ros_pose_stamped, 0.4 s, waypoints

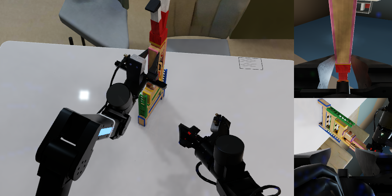R 321 -142 290, 81 37 -45, 12 65 75, 53. L 540 -53 369, 82 -51 26, 53 85 0, 31. Camera 6 -11 1023, 50 -2 -86, -4 -100 1
right_pose: {position: {x: 0.3209, y: -0.1422, z: 0.2904}, orientation: {x: 0.239, y: 0.817, z: 0.345, w: 0.396}}
right_gripper: {position: 0.0525}
left_pose: {position: {x: 0.5402, y: -0.0525, z: 0.3687}, orientation: {x: 0.167, y: 0.585, z: -0.220, w: 0.762}}
left_gripper: {position: 0.0311}

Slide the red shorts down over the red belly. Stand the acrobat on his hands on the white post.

right_pose: {position: {x: 0.3209, y: -0.1422, z: 0.2902}, orientation: {x: 0.240, y: 0.816, z: 0.345, w: 0.397}}
right_gripper: {position: 0.0539}
left_pose: {position: {x: 0.5401, y: -0.0524, z: 0.3663}, orientation: {x: 0.168, y: 0.586, z: -0.220, w: 0.762}}
left_gripper: {position: 0.0000}
